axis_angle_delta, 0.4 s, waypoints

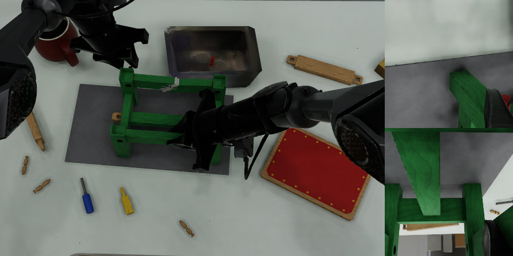R 335 60 89, 5 70 -71, -100 6 0, 14. L 485 157 104, -1 -34 -94, -6 -94 34, 22. Camera -23 23 955, 40 1 -92, 2 -100 0

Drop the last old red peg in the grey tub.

right position: 0.0 0.0 0.0; rotation: -0.63 -0.25 0.73 0.1; gripper: 0.0
left position: -0.2 -0.8 -1.1; rotation: -0.03 0.64 -0.77 0.6; gripper: 2.3
